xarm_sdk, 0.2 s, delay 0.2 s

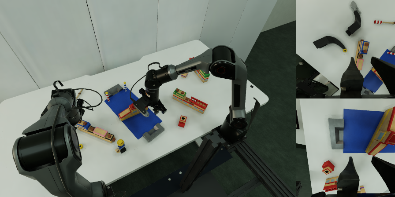R 266 -57 92, 9 -6 -99, 97 25 7, 57. L 308 289 155, 22 9 -97, 74 -66 11, 50. Camera -179 207 804, 55 -30 -78, -48 -88 0
right.set_servo_cartesian([265.6, -57.2, 91.8, 176.0, 4.6, 104.3])
right.set_gripper_position(484)
left.set_servo_cartesian([307.5, 289.2, 155.0, 173.6, -12.5, 49.8])
left.set_gripper_position(424)

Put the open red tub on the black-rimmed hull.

right.set_servo_cartesian([165.2, -137.0, 72.5, 177.2, 37.0, 125.3])
right.set_gripper_position(494)
left.set_servo_cartesian([307.7, 289.3, 155.1, 173.6, -12.6, 49.7])
left.set_gripper_position(426)
